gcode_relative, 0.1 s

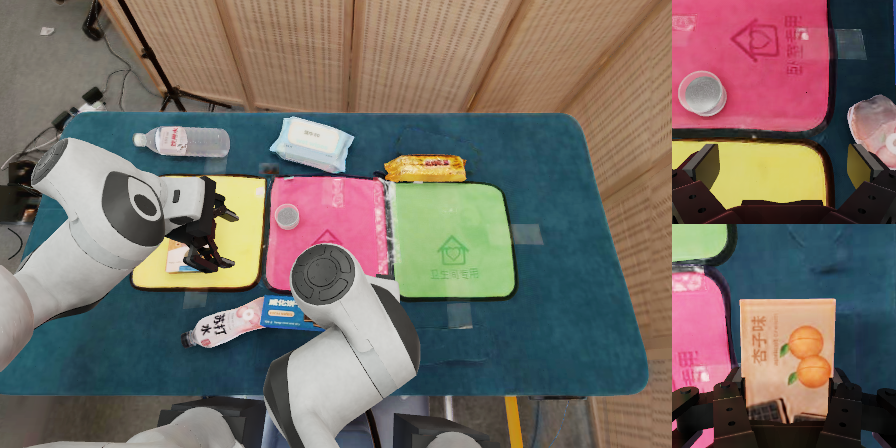R 255 -18 135, 1 -11 -99, -100 -1 -1, 45. L 375 216 156, 4 -45 -89, -99 -11 1, 85. Camera 153 -4 850, 37 3 -93, 9 -100 0

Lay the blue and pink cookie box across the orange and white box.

T1 G91 G1 X12.8 Y2.7 Z-1.4 A0.0 B0.0 C0.5 S4.9
T2 G91 G1 X1.4 Y-13.1 Z-1.4 A-0.4 B0.0 C0.0 S84.9
